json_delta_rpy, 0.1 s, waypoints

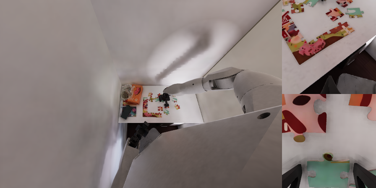R 334 -430 12, -2 -1 -100, 53 85 -2, 64. L 238 -92 136, 20 -75 -63, -97 -25 -1, 0. Base. Head -38 65. Camera 183 7 983, 34 -27 -90, -62 -79 0

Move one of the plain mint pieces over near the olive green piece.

{"right": {"position": {"x": 0.4, "y": 0.6, "z": 0.8}, "rotation": {"roll": -0.3, "pitch": 0.5, "yaw": -0.6}, "grip": 0.57}, "left": {"position": {"x": -0.1, "y": 0.0, "z": -0.5}, "rotation": {"roll": 0.1, "pitch": 0.0, "yaw": 0.0}}, "head": {"pan": 0.0, "tilt": -0.2}}
